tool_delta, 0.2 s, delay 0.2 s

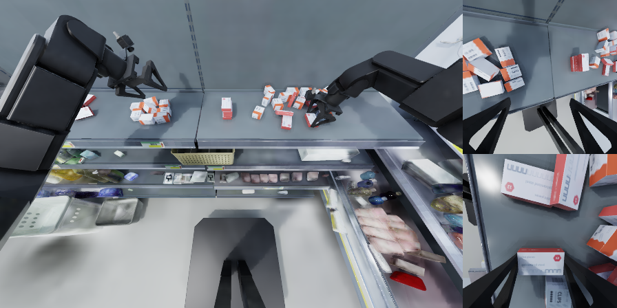R 338 393 404, -27 96 0, 3 1 100, 67. L -256 258 389, 38 87 32, 92 -36 -13, 99. Base. Camera 409, 0 86 51, 100 0 0

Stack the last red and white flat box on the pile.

R508498493502501500495 L500500500500500500500 B500500500
